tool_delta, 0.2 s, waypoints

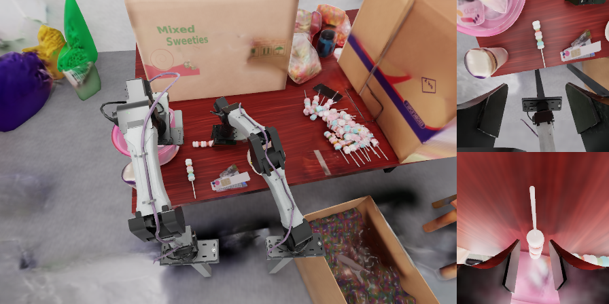R -90 927 647, -25 96 10, 8 13 -99, 44. L -214 632 437, 1 88 48, 100 -2 3, 87. Camera 1618, -2 84 53, 100 3 0

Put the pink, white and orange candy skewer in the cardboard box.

R500500506501501500494
